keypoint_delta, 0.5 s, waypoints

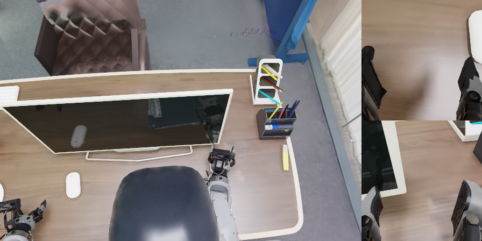R 168 1143 387, 17 14 98, 98 -1 -17, 82. L -601 1138 145, -16 59 79, 98 0 20, 86. Camera 1248, -1 91 41, 100 1 0

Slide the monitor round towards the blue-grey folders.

R502492535503499498495500501 L500500500
